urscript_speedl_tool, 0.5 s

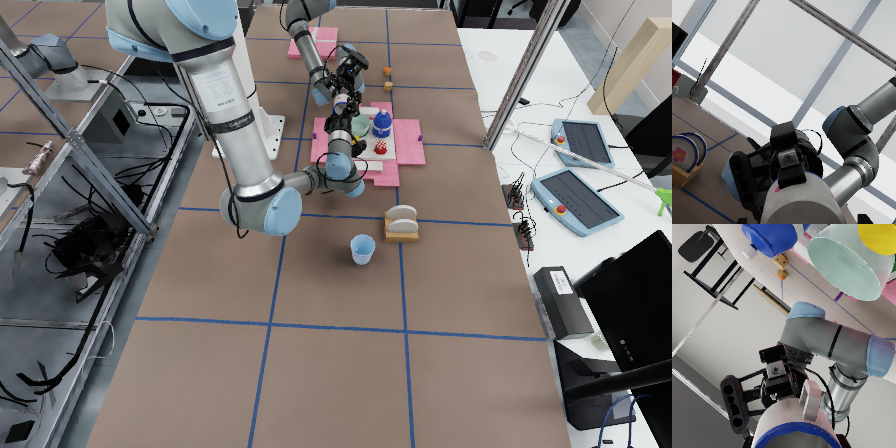R 24 766 1034, 6 0 100, -76 64 4, 63. L 28 765 1051, -6 1 -100, -82 -57 4, 81. Camera 1004, 0 83 56, 100 0 0

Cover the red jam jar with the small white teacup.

speedl(in_tool([0.000, 0.000, 0.000, 0.00, 0.00, 0.00]), a=5) # right
rq_move(187) # right
speedl(in_tool([-0.001, 0.000, 0.011, 0.00, 0.00, 0.00]), a=5) # left
rq_move(22) # left
